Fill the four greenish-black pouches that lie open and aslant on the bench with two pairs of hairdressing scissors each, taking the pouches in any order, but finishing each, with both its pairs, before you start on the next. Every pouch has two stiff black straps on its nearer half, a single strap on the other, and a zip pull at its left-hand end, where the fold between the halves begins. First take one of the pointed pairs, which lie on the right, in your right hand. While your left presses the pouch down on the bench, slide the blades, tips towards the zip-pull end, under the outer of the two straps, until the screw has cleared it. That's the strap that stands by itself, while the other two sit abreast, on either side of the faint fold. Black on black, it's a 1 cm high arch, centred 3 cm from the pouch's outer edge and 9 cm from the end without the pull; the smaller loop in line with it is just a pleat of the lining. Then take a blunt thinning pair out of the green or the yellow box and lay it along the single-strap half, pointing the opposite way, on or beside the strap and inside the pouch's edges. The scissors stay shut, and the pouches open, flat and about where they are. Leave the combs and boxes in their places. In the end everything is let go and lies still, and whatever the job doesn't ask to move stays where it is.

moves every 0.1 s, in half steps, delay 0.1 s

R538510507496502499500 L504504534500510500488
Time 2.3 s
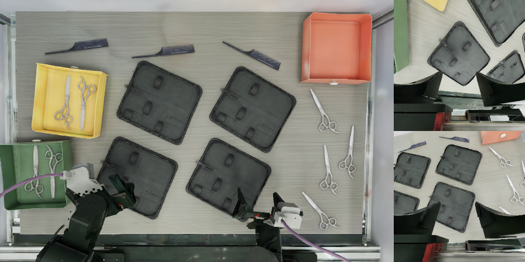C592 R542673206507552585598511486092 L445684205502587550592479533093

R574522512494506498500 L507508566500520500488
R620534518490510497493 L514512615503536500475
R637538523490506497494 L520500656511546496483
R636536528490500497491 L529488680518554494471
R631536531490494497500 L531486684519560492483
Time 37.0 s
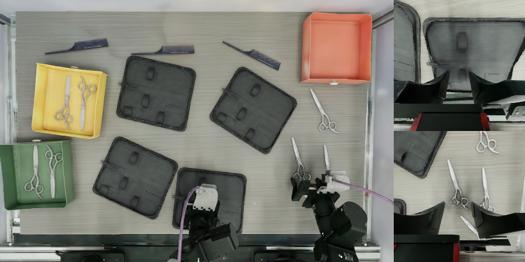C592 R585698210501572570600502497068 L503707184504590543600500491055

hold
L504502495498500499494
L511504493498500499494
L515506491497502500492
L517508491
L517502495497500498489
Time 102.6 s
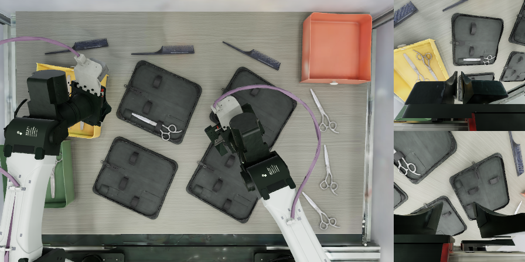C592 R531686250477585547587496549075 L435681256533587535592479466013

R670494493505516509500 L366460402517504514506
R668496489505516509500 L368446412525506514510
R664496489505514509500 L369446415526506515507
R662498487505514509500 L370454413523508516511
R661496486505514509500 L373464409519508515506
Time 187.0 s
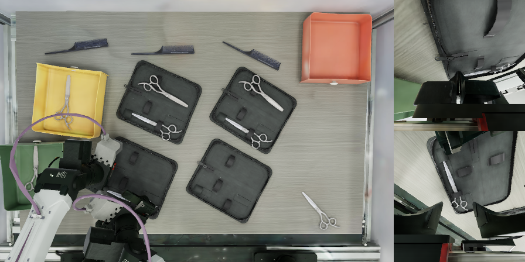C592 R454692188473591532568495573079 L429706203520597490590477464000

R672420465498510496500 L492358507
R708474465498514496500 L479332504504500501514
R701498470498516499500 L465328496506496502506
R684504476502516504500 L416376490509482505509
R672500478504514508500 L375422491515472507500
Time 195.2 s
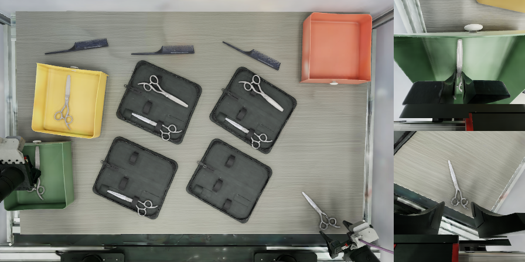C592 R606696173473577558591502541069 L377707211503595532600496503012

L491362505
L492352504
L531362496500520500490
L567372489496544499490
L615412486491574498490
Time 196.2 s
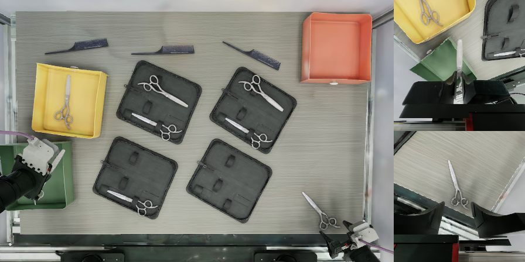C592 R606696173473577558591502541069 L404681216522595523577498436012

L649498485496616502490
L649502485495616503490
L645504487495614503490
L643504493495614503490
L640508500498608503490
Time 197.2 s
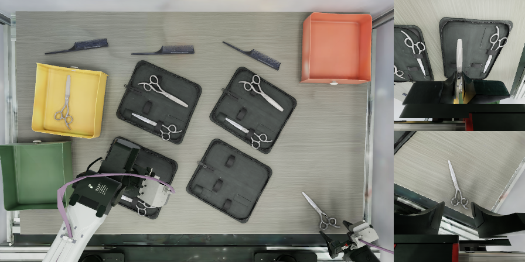C592 R606696173473577558591502541069 L456694217525596486464496407012

L523544503
L512522501
L504502501
hold
L498496493
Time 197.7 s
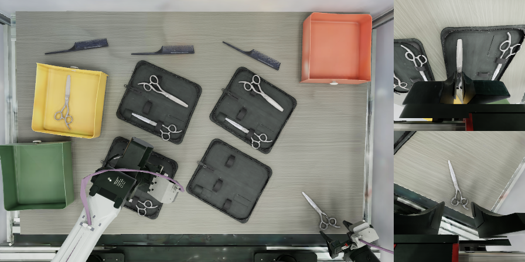C592 R606696173473577558591502541069 L460700219526596488461499408012

L496496492
L497496490495498503490
L496496492
L495496493
L497496498
L499496502
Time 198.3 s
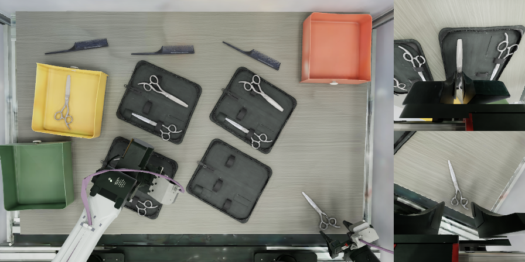C592 R606696173473577558591502541069 L459700217524596485461496408012

L501496506
L502496507
L502496507
L501498506
hold
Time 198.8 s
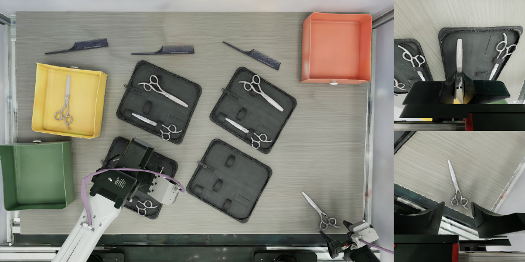C592 R606696173473577558591502541069 L459699217524596485462496408012

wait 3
L499516502501502498490
L499532502501504498490
L499542502
L497548498
L495540496
L495528496
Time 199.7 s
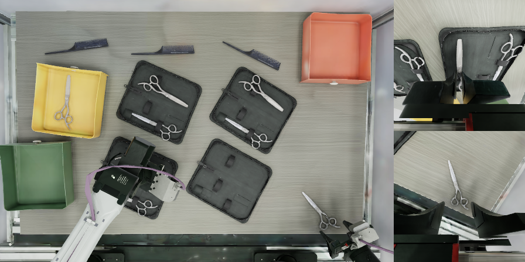C592 R606696173473577558591502541069 L460704218524596486462496408012

L497518498501504498514
L495514496
L493514492
L493514492499504502488
L493514492499504502487
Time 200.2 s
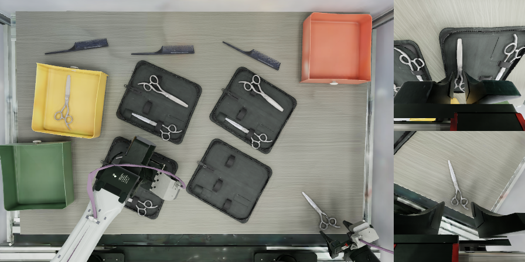C592 R606696173473577558591502541069 L460704218525596486461497408021

L493512492499504502490
L494508495
L495508496
L495506496
L497504495499500502512
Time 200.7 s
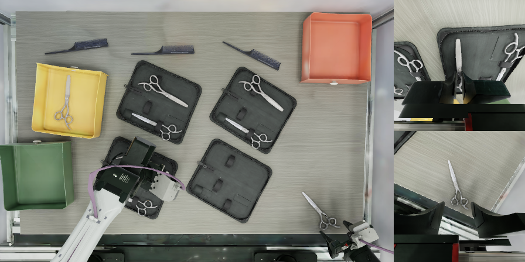C592 R606696173473577558591502541069 L460705218524596486460497408012

L497504495499500502512
L497482498499500502509
L500458503
R502522497 L502432504
R505542494499502502500 L502410507
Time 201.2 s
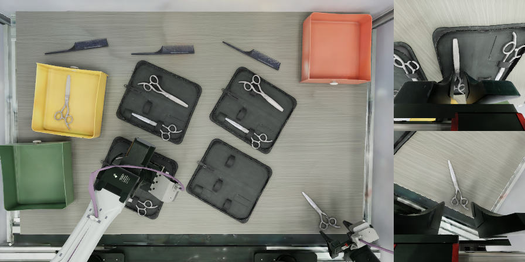C592 R606696173473577558591502541069 L459705217523596484459494409024

R505554494 L519382505502482501500
R497560490 L534360496502466504500
R495554491 L565382482499436512493
R495548493 L587414467495410516493
R495536493 L597452454487388520490
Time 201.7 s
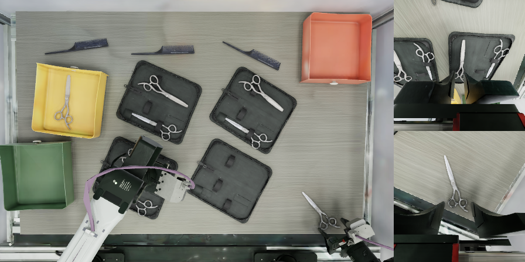C592 R607703173473577558592501540069 L468688218522597490476495403018

R492528494 L599478455480374522495
R491520493 L600492464476366522493
R486518492 L600490466474364520500
R485518490 L604482465475362516494
R483518489498502506500 L609478461473364512500
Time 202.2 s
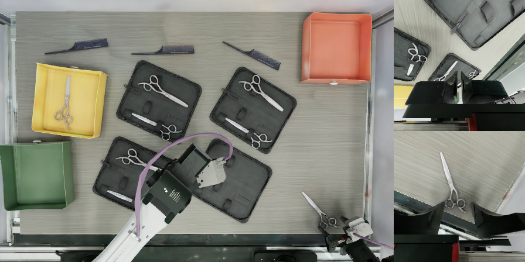C592 R608705174475577558592500540069 L488688210517598491543485411007

R485514490498502506500 L596510461475378509493
R492508494 L585546463476392504500
R497504498 L556568470483424502500
R497504498 L542576485490450497500
R497504498 L534550496497472495500
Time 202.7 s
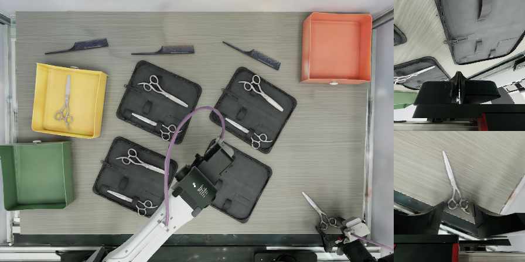C592 R607706173473577558592501540069 L500696203514598488584482449000

R497504498 L533522503502482491500
R497504498 L531500506503488490500
R497504498 L526492503502492491500
R497504498 L521490499501494493500
R497504498 L518490496499496494500
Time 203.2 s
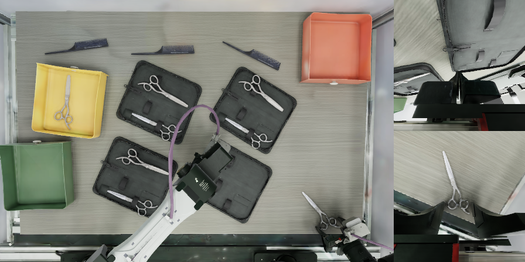C592 R607706173473577558592501540069 L502700204516598490587481454000

R497504498 L517490498499496494500
R497504498 L514490498
R497504498 L510492500
R497504498 L508492503
R497504498 L505492507
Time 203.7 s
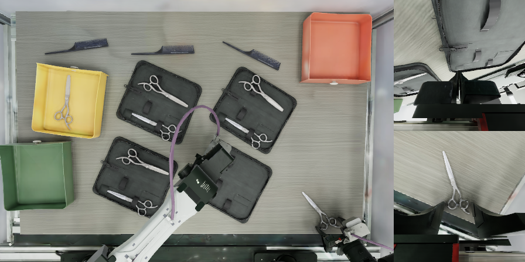C592 R607706173473577558592501540069 L504700203517598489588479456000

R497504498 L503492505
R497504498 L502494504
R497504498
R497504498
R497504498
R495502496
R495502496
R495502496499500502460
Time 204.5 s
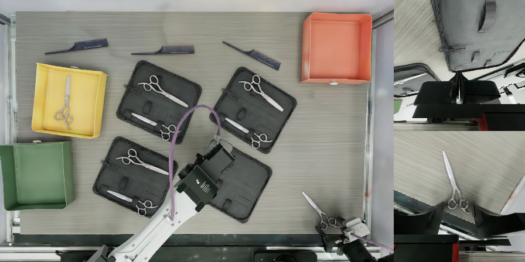C592 R607706173474577558592501540069 L504700203518598489587479456000

R495502496499500502460
R492500497498500503460
R492500497498500503460
R492500497498500503460
R492500497498500503460
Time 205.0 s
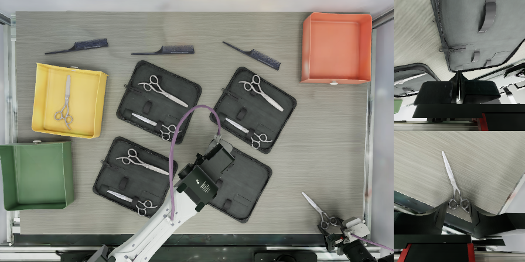C592 R607706173474577559592501540056 L504700203518598489587479456000

R492500497
R492500497
R495500496
R495500496
R494500498
R494500498
R495500496
R494500498
R494488498
R494476498
R494456498
R498436499
R511400506
R519372512506502492490
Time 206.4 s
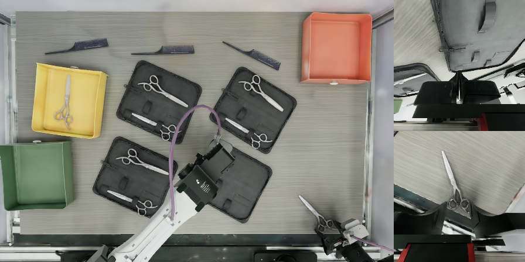C592 R604701171471578556591506540056 L504700203518598489587479456000

R503360515502498494490
R482362516494496498490
R450402522483490502490
R428440530475486503490
R414470529468484498490 L500514497
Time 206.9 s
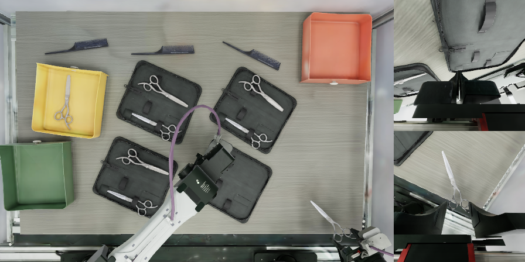C592 R602682174471582549588504546056 L504700203518598489587479456000

R413480526466488491490 L501530493
R418482520470494484490 L502540491
R422486515476498479490 L505540491
R427490509486504476490 L511528496
R433492508493508474490 L511522499
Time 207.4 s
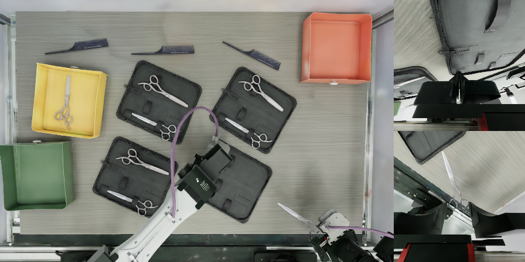C592 R582681176471593524579510560056 L503705202517598488587479456000

R435490508504510475490 L510518500
R437488509511512476490 L507518501
R438488508522514482490 L504520498
R438486505528516487490 L504520498
R439484503534518496490 L502522497
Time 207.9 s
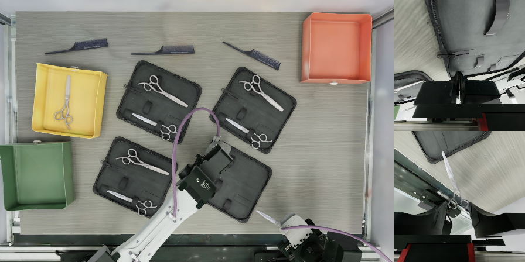C592 R568682171484596522576498565056 L504706202519598490587479456000

R438482502538518504490 L502524497
R441484504539518512490 L501530496
R442488506538518522490 L501534496
R450498509535520527490 L501530496
R451504510532518530490 L502526497
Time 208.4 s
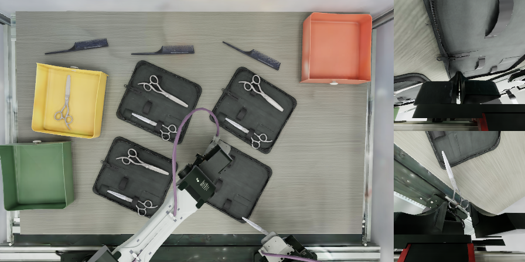C592 R560683165482592534575490566056 L504708202519598490587478455000

R462510516527516527490 L501524496
R470510522524514521490 L501524496
R478510528521514519490 L501524496
R478510528519510518490 L501524496
R475508529519506518490 L501524496
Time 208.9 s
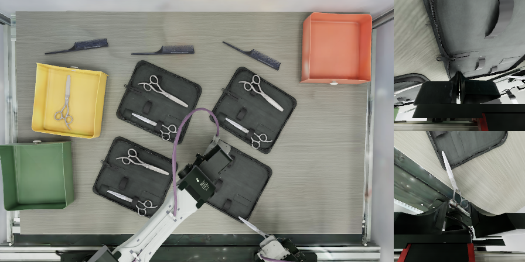C592 R558692162480589541579490561056 L504708202519598490587478455000

R475504529518504516490 L501522496
R477504526516502512490 L501522496
R479504524514502511490 L501522496
R479496524514502511490 L501522496
R480488522513502513490 L501522496
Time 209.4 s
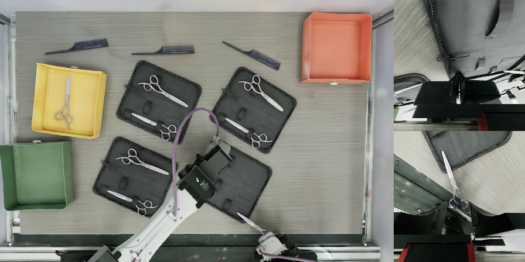C592 R558697163479588543580490560056 L504708202519598490587478455000

R481480521513502513490 L501522496
R481480521513502513490 L501522496
R480480520513500510490 L501522496
R481480518513500510490 L501522496
R482482519511500509490 L501522496
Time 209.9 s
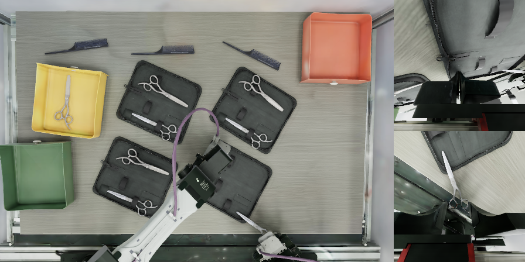C592 R557697163478587544580490559056 L504708202519598490587478455000

R484482518511502509490 L501522496
R486484517509502507490 L501522496
R490486513506500505490 L501522496
R493488509505500504490 L501522496
R495490506 L501522496
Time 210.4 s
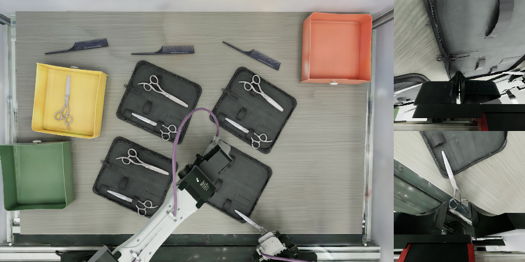C592 R556696165476585547581491558056 L504708202519598490587478455000

R496492502 L501522496
R499492502 L501522496
R499494502 L501522496
L501522496
L501522496
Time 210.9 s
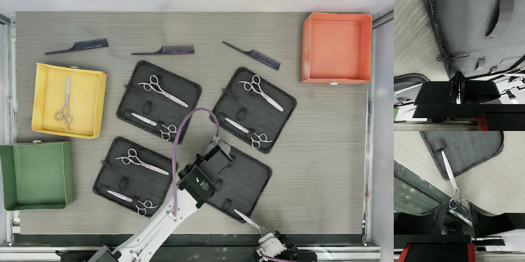C592 R555695166475584548581491558056 L504708202519598490587478455000

L501522496
L501522496
L501522496
L501522496
R502510497491500493505 L501522496
R504520498480500487500 L501522496
R504524498474502482500 L501522496
R500524500475500483500 L501522496
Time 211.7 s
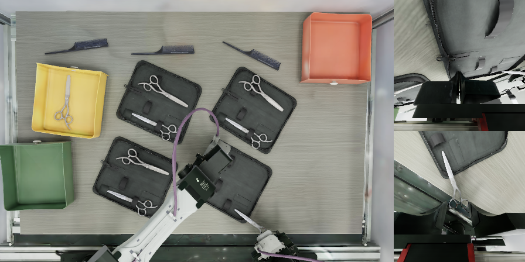C592 R556696165480588543581490558056 L504708202519598490587478455000

R493512502485498493500 L501522496
R493506499493496499500 L501522496
R494502498 L501522496
R495500496 L501522496
R495502496 L501522496
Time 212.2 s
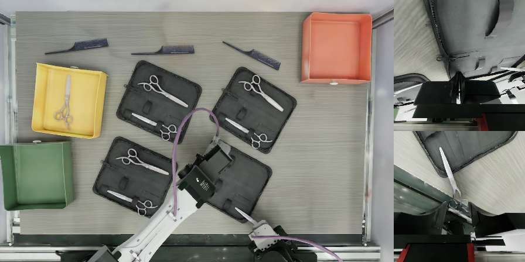C592 R556698166486592536581489558056 L504708202519598490587478455000

R495502496 L501522496
R492506501 L501522496
R485510506 L501522496
R481512511 L501522496
R479514511 L501522496
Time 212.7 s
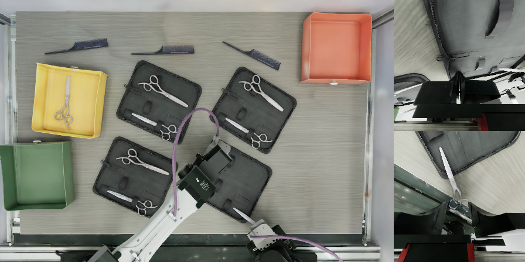C592 R555699167485592535580491559056 L504708202519598490587478455000

R476516514502500501500 L501522496
R473516515 L501522496
R471516518506502505500 L501522496
R468518521509504505500 L501522496
R466520524511504506500 L501522496
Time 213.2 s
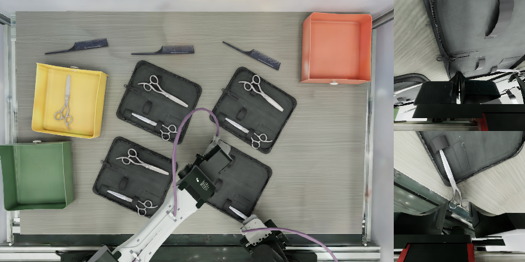C592 R549700170482592536579492561056 L504708202519598490587478455000

R466524524509504505500 L501522496
R469526524508506503500 L501522496
R469524524508506503500 L501522496
R480520515506506502500 L501522496
R491514508506506502500 L501522496
